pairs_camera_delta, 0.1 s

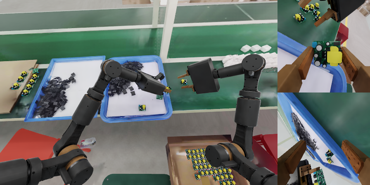R 217 -52 659, -68 15 72, 40 90 19, 48. L 125 -17 602, 84 26 47, 34 42 -84, 34. Base. Head 0 55. Camera 596, 0 -57 -82

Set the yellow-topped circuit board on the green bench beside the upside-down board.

R: position x=-3 y=+1 z=-6 rotation rx=-1.8 ry=-2.8 rz=+3.3 grip=+10 | L: position x=+4 y=-6 z=+0 rotation rx=-1.6 ry=+1.7 rz=-3.7 grip=-12 | base forward=+0 left=+0 turn_left=+0.0 | head pan=+0.0 tilt=-0.1
